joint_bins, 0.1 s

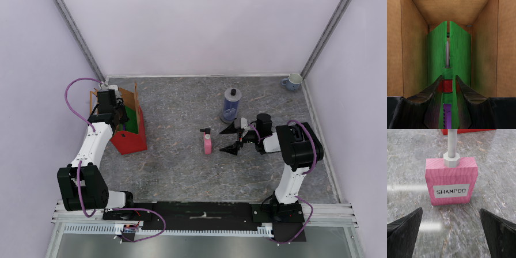R joints 8 110 35 47 -78 -26, 299 -94 69, 3 100 -9, 100 -3 -1, 82. L joints 5 80 60 -24 -6 -7, 376 351 161, 71 17 -68, 24 -97 0, 17. Camera -153 -5 970, 50 4 -87, 2 -100 -4

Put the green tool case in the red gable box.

128 128 128 128 128 128 247 128 128 128 128 128 128 46
